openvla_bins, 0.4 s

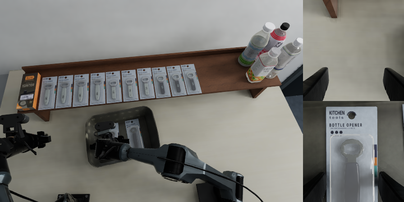R -181 188 885, -8 10 99, 99 -12 9, 66. L -424 136 705, -7 2 100, 99 -11 7, 67. Camera 902, 2 -45 -89

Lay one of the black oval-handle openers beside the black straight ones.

129 123 119 130 126 129 99 128 128 128 128 128 128 171
